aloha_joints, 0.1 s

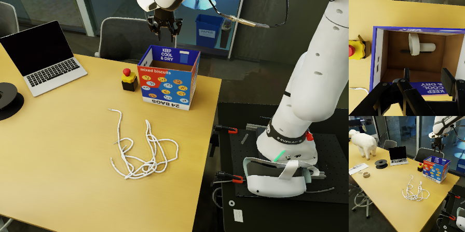R joints -17 2 -15 -121 -8 127 -112, 468 -318 295, -1 -14 -99, -100 9 0, 51. Camera 339 521 839, 7 -62 -78, -99 -11 0
[-0.291, 0.029, -0.259, -2.110, -0.140, 2.210, -1.949, 0.57]

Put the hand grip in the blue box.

[-0.290, 0.030, -0.259, -2.111, -0.140, 2.212, -1.949, 0.57]
